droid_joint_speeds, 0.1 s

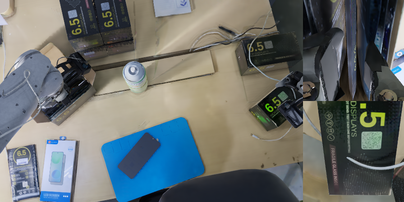R joints 56 -33 -75 -99 -87 -55 -26, 353 -370 181, -11 18 -98, 86 51 0, 120. L joints -9 -50 30 -72 3 -24 -58, 475 300 103, -1 0 -100, -82 -57 1, 15. Camera 204 64 1148, 21 -3 -98, -14 -99 0

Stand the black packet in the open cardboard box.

[0.00, 0.00, 0.00, 0.00, 0.00, 0.00, 0.00, 0.00, -0.02, -0.39, -0.18, 0.38, -0.32, 0.02, -0.11, 1.00]
